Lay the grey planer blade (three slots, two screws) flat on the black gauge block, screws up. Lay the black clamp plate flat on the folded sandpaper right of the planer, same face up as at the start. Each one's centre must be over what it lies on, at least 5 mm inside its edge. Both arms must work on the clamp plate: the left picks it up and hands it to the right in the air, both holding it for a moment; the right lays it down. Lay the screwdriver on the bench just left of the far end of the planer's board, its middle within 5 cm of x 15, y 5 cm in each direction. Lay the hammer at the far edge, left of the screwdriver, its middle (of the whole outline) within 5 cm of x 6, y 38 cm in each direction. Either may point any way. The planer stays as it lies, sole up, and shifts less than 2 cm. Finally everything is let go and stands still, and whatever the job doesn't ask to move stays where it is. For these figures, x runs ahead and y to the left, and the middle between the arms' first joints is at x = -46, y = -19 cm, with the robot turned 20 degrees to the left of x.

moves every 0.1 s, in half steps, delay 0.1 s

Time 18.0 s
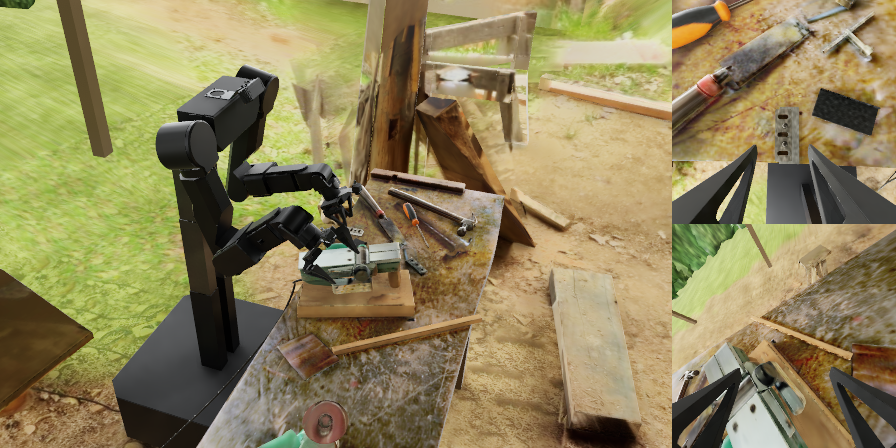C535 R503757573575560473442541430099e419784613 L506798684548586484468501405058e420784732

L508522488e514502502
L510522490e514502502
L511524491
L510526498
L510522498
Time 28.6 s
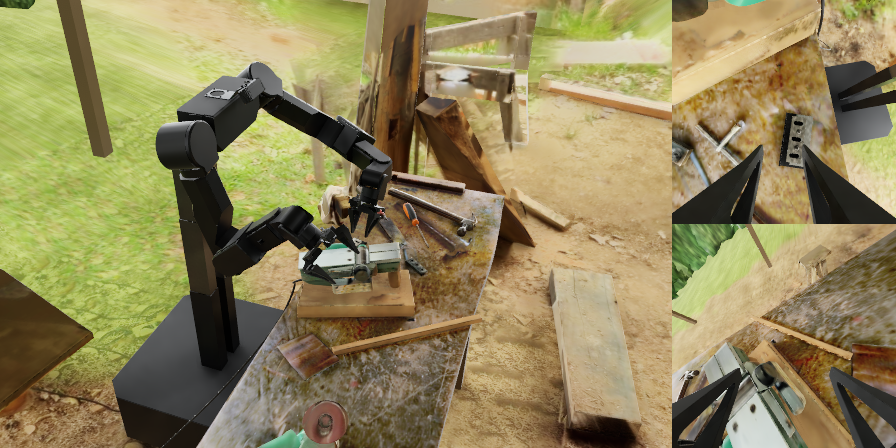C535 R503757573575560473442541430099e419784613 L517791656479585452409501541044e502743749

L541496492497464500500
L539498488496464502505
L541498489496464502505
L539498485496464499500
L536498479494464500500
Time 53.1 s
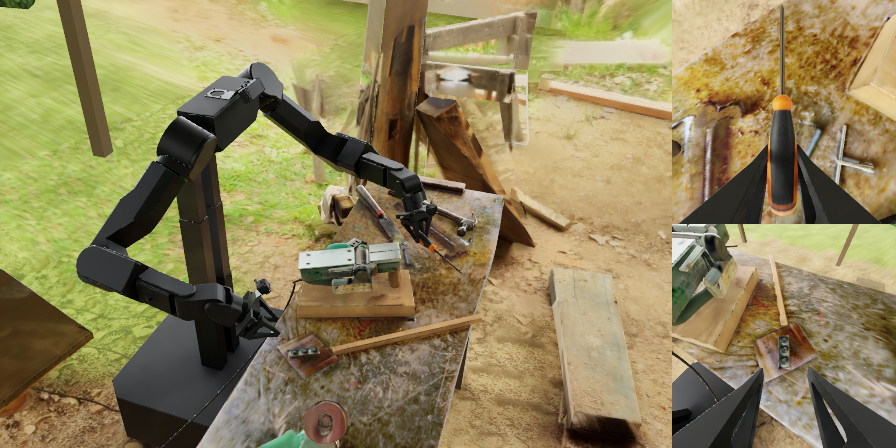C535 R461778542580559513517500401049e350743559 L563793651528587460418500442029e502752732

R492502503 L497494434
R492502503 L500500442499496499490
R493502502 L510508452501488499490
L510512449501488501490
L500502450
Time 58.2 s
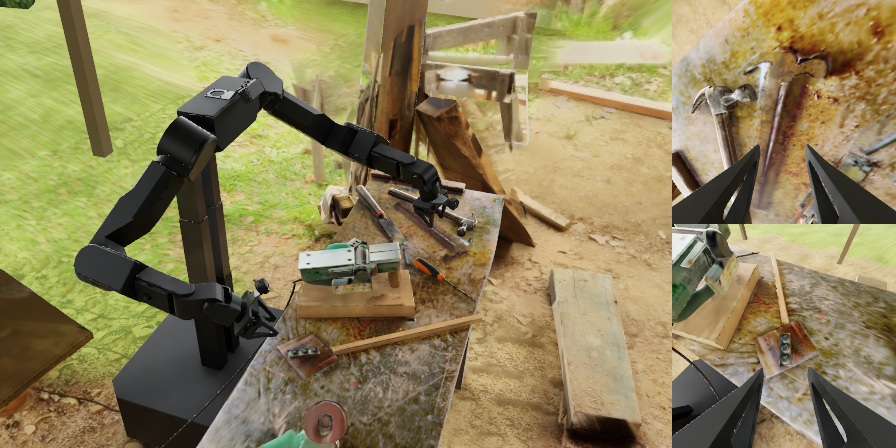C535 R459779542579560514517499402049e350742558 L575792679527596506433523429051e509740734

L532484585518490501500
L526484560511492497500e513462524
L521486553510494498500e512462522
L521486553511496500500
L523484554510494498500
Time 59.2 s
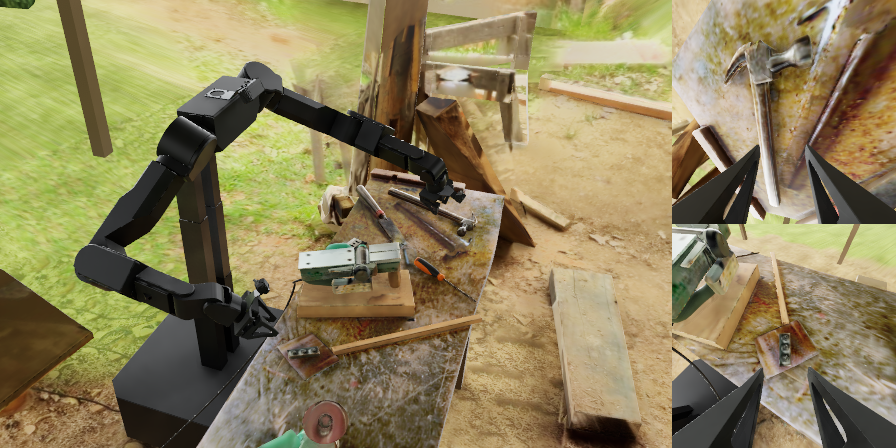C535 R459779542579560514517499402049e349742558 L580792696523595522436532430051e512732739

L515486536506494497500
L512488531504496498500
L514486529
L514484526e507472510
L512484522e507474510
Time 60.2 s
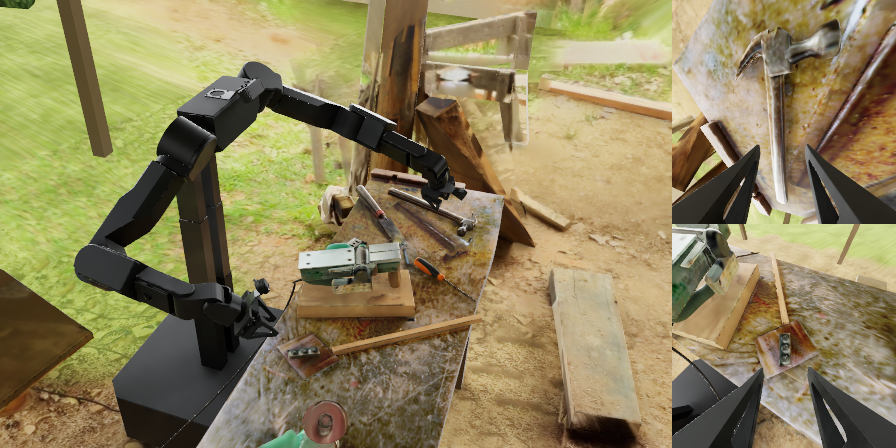C535 R459779542579560514517499402049e349742558 L582791701523594526438534429051e514728740

L506492503
L501496499
hold
hold
L500508506
L502518513
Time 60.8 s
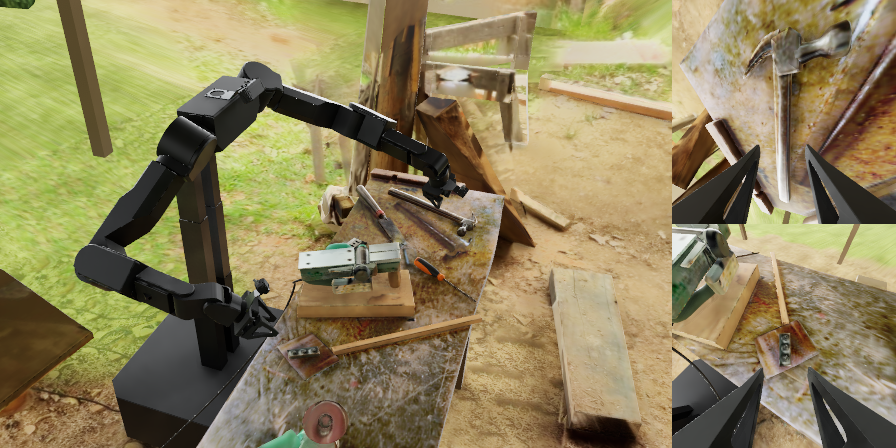C535 R459779542579560514517499402049e349742558 L583790702524594525439535429051e514727741

L501536525
L498546537
L493550540506496505500
L491548536506496505500e499502501
L494538527e500498500
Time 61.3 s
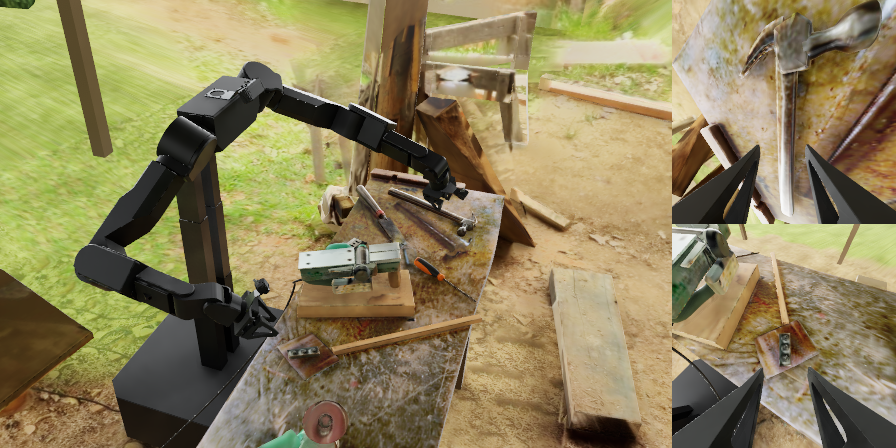C535 R459779542579560514517499402049e349742558 L584797706524594525439535429051e513728741

L494530524
L498520523
L496522521
L496520519
L492522517
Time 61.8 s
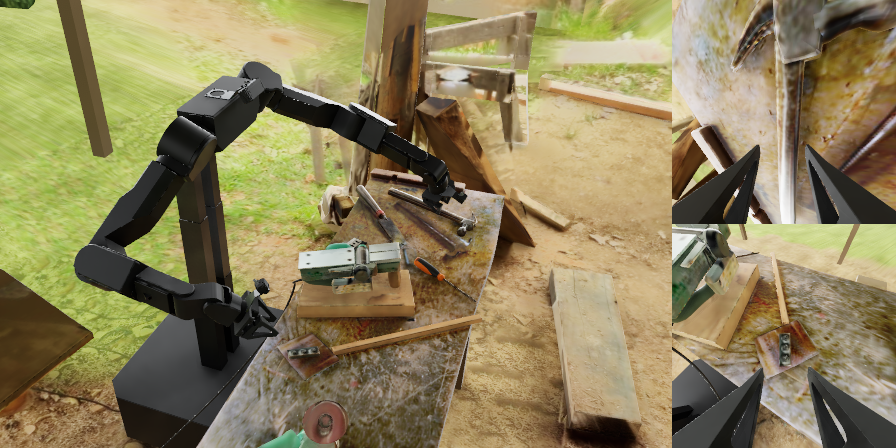C535 R459779542579560514517499402049e349742558 L584800708525594525439535429051e514728741

L491526516
L491526516
L491522516
L492516512
L492514509
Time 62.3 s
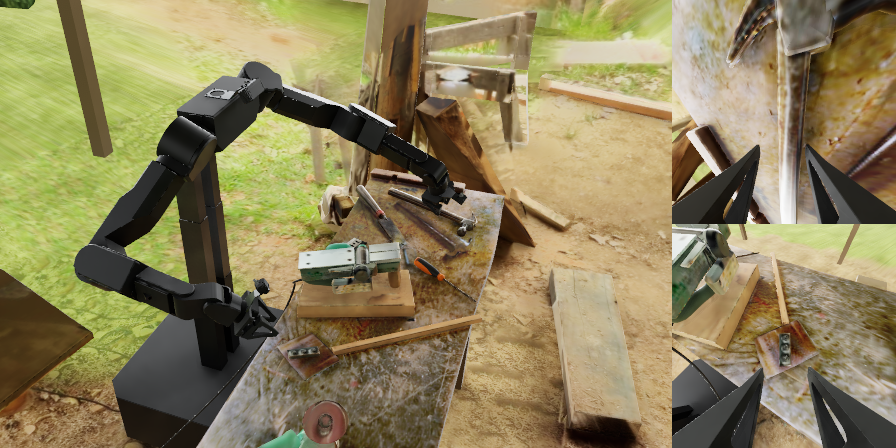C535 R459779542579560514517499402049e349742558 L584802709524594526439535429051e513728741

L492514509
L493512507
L496506504
hold
hold
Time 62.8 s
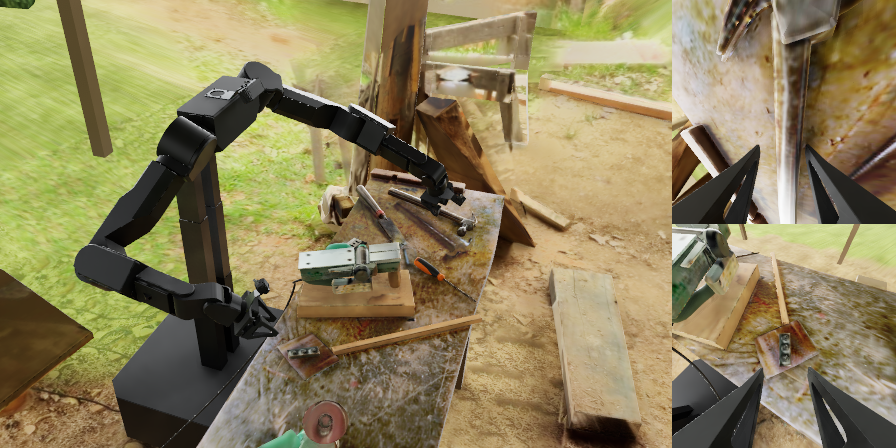C535 R459779542579560514517499402049e349742558 L583803710523594526439535429051e513729741

L499502501500500500460
L499502501500500500460
L501500501500500500462
L503496500500500500473
L503496500500500500473
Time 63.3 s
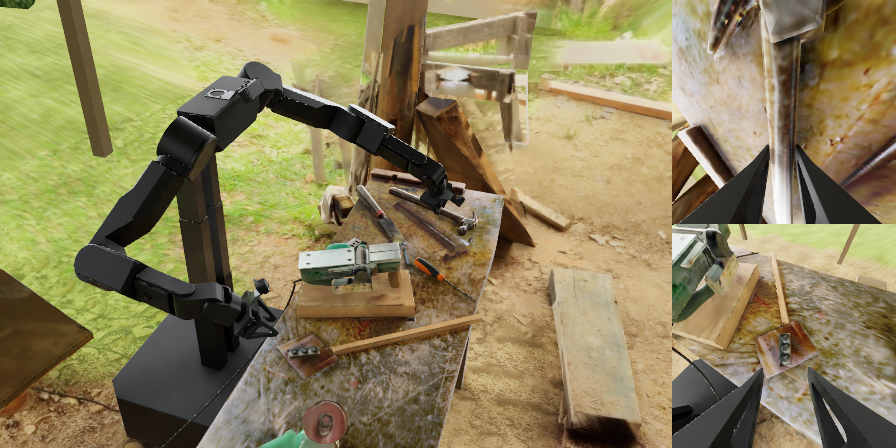C535 R459779542579560514517499402049e349742558 L583804710523594526439535429029e513729742

L503496500499500499473
L503482500
L501464501
L508442494501506499490
L520420475498514496490
L542420435494530489490
L558426409491540486490
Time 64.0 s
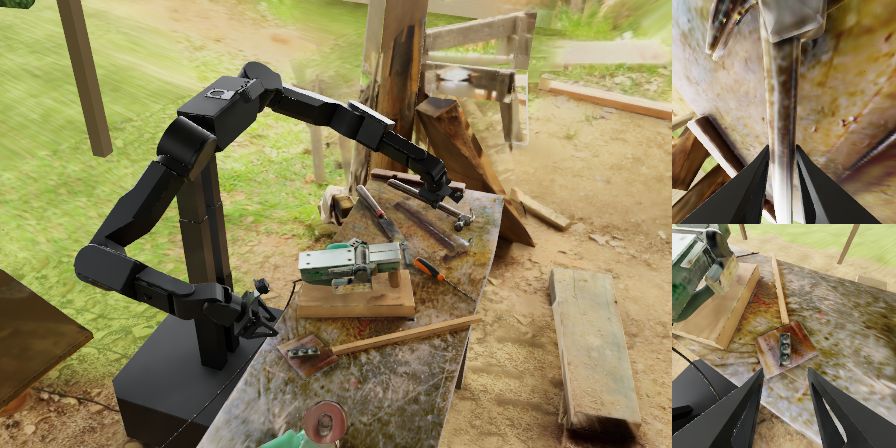C535 R459779542579560514517499402049e349742558 L583798712522593528432535435029e514726742

L558444406495542487490
L555460406497540492490
L547468418497538492490
L547466432498536490490
L540466449498538490490
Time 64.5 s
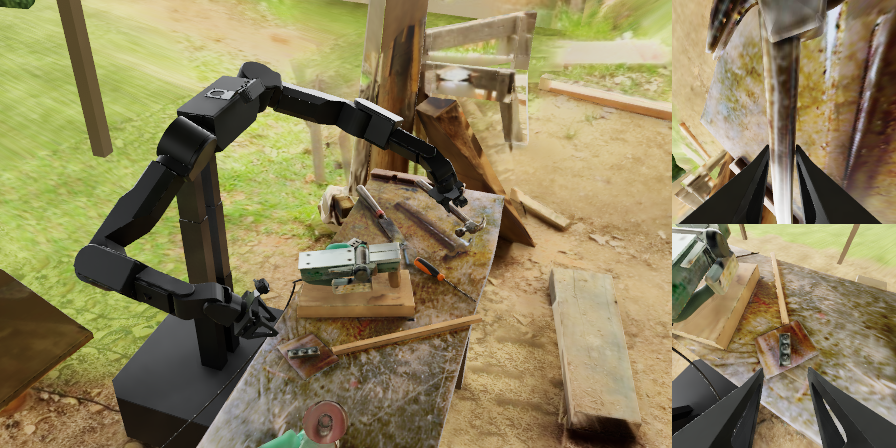C535 R459779542579560514517499402049e349742558 L593794695536592514414538467029e519720733

L537468464500536489490
L530470462498536490490
L528470458498538490490
L528468452498540490490
L528466447497540492490
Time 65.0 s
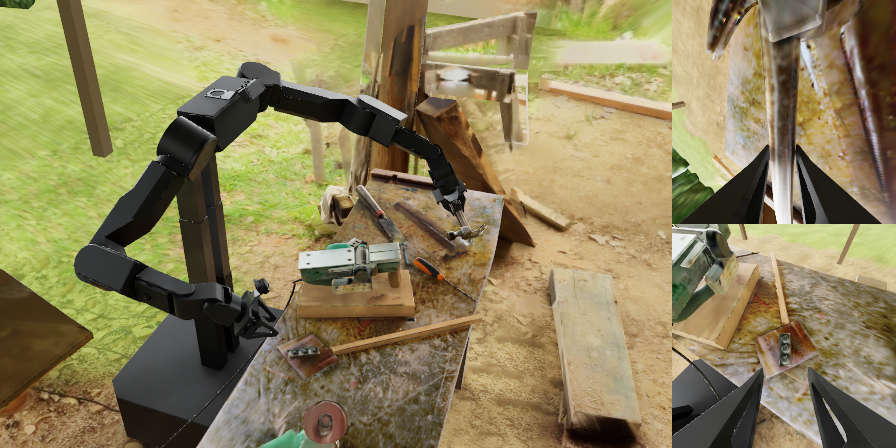C535 R459779542579560514517499402049e349742558 L596796693542591502409542495029e521716729

L530466448497538492490
L531466452497538489490
L530472457497536489490
L526480461498534490490
L523492464500522492490
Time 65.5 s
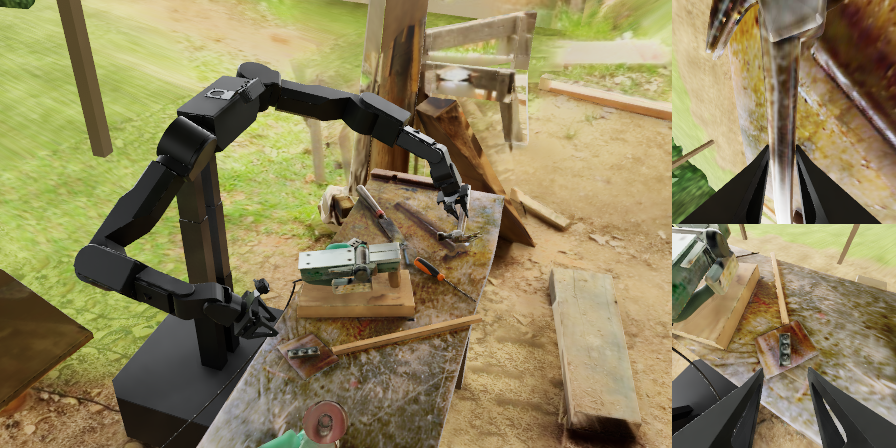C535 R459779542579560514517499402049e349742558 L599797688543590487414545525029e522713722

L520498467498510493490
L519500468498506493490
L511504474498504496490
L508502477
L511496477
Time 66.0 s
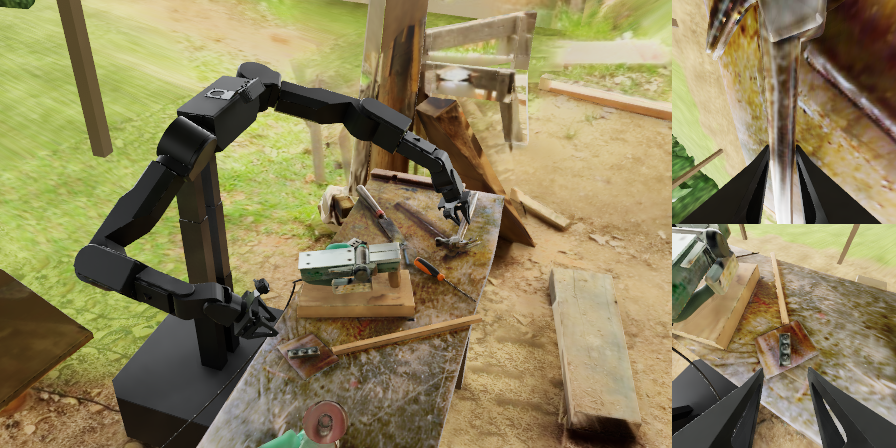C535 R459779542579560514517499402049e349742558 L600802686543589485416545529029e522714715

L513492477497502494490
L512494476498504496490
L508500474
L505502474
L502502477
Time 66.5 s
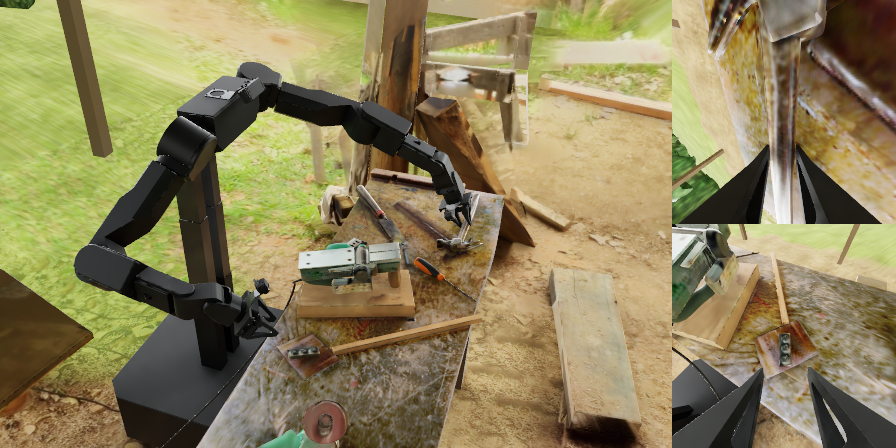C535 R459779542579560514517499402049e349742558 L602803686544588485416547529029e522715712

L499500477
L501498476499502499521
L499498475497502497521
L499498477499502499519e500504497
L494500475
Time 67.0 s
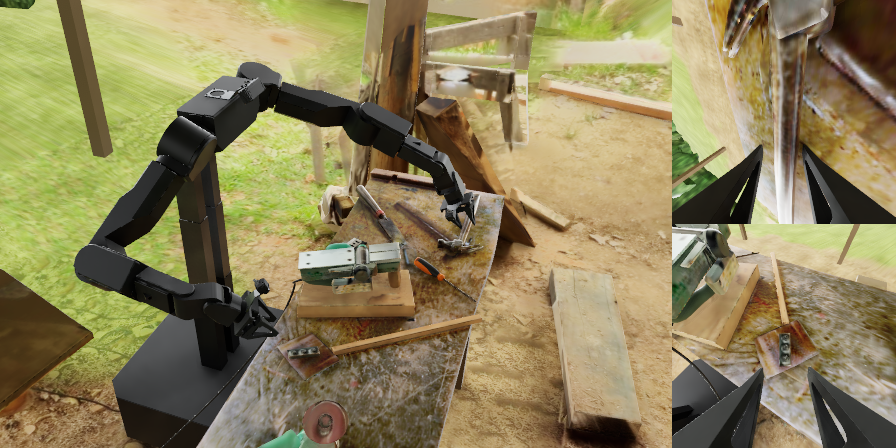C535 R459779542579560514517499402049e349742558 L603802687546588487418548531047e522716711

L493502472493502502500
L494504480
L497504494
L497504500
hold
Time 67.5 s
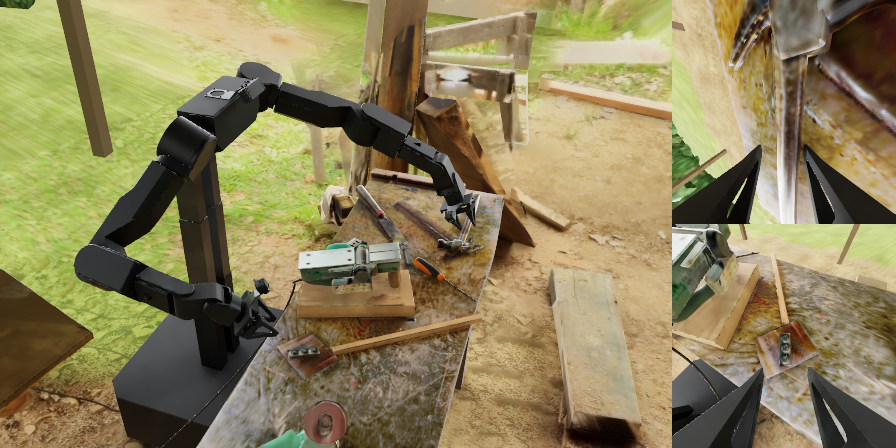C535 R459779542579560514517499402049e349742558 L603802683545588483417548530047e522716711

hold
hold
hold
L497488500
L496476499
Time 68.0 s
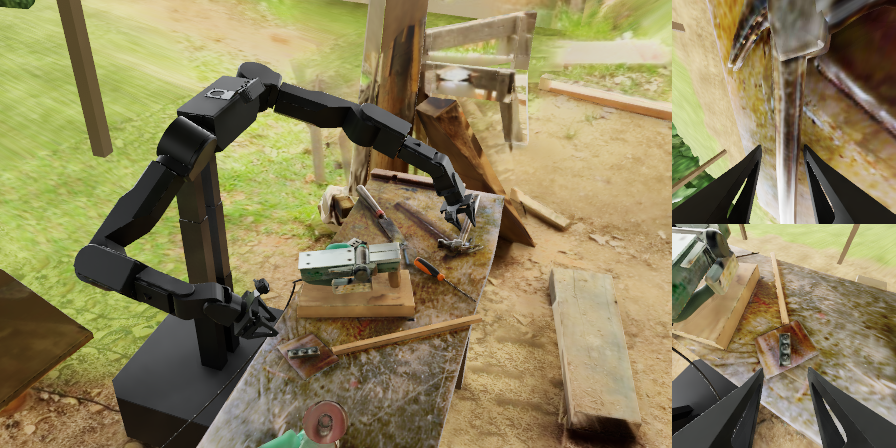C535 R459779542579560514517499402049e349742558 L602802683545588485417548530047e522715713

L490446490
L493420504
L499396501496502496500
L495396490496502496500
L491424483494504497500
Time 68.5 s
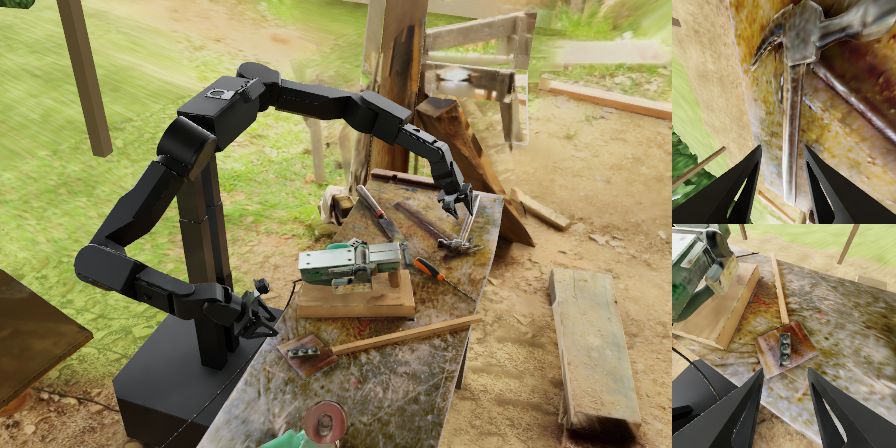C535 R459779542579560514517499402049e349742558 L599787682544588485417547530047e522710725

L493448487496504496500
L497472503
L502482507
L506486508
L506486508
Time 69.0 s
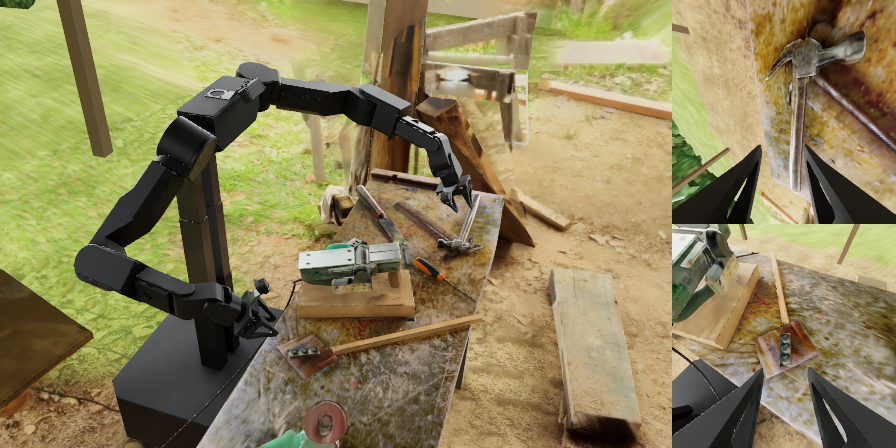C535 R459779542579560514517499402049e349742558 L597783681545588484418548531047e522707729

L506484508
L506484508
L504488507
L502494504
hold
hold
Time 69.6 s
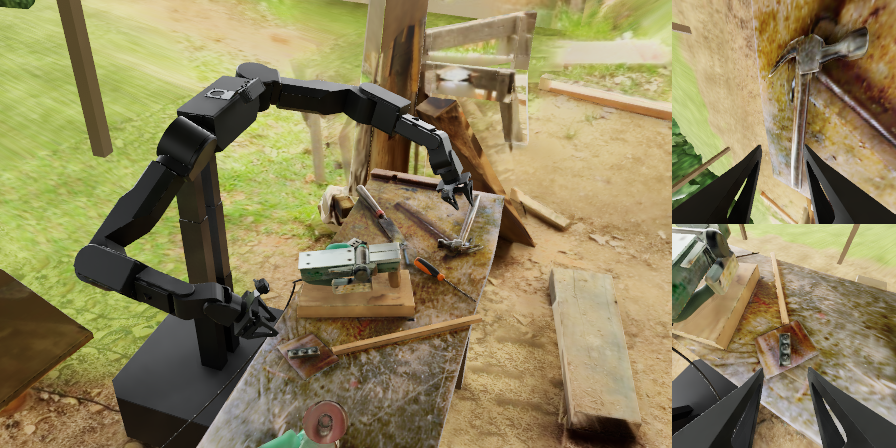C535 R459779542579560514517499402049e349742558 L598782681546588484418548530047e522706730

hold
hold
hold
hold
hold
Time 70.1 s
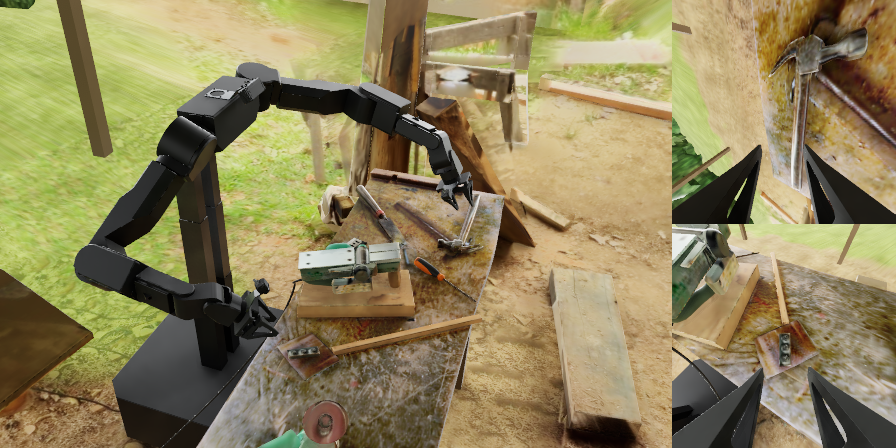C535 R459779542579560514517499402049e349742558 L598782682546588484418548530047e522706730

hold
hold
hold
hold
hold
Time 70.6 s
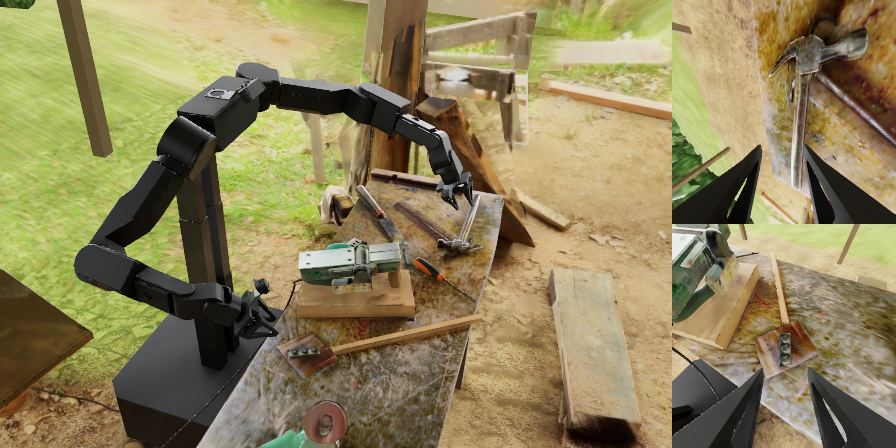C535 R459779542579560514517499402049e349742558 L598782682546588484418548530047e522706730

hold
hold
hold
hold
hold
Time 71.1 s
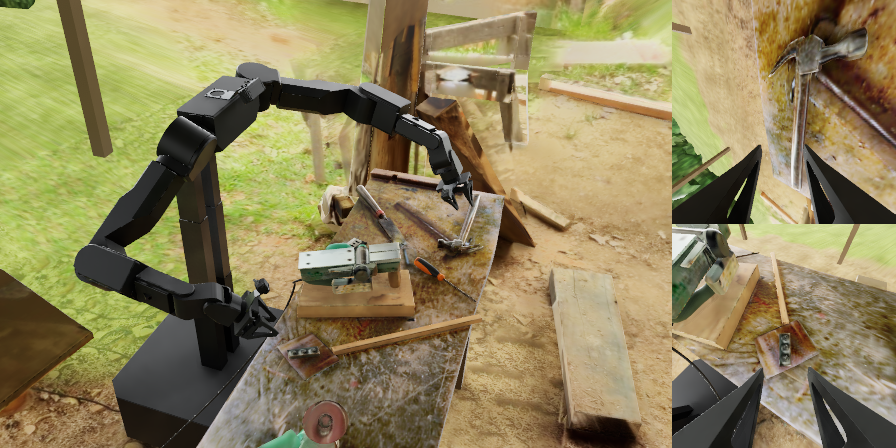C535 R459779542579560514517499402049e349742558 L598782682546588484418548530047e522706730

done
